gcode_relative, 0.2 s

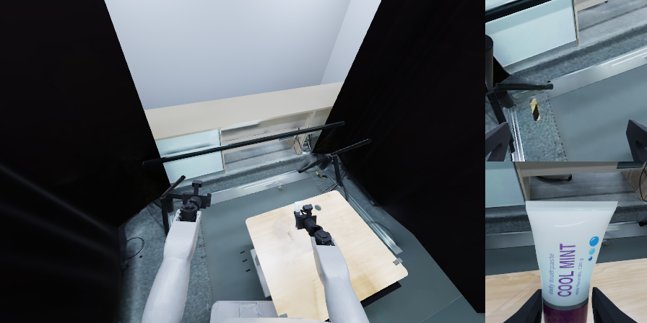R 547 -267 246, 86 17 -49, 20 -98 1, 38. L 594 280 352, 80 6 -60, -2 -99 -13, 89. Base. Camera 156 58 1082, 68 -1 -73, 0 -100 1

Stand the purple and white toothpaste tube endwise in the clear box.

T1 G91 G1 X16.1 Y26.3 Z5.9 A1.0 B-3.2 C-2.9 S32.2
T2 G91 G1 X0.0 Y0.0 Z0.0 A0.0 B0.0 C0.0 S89.3
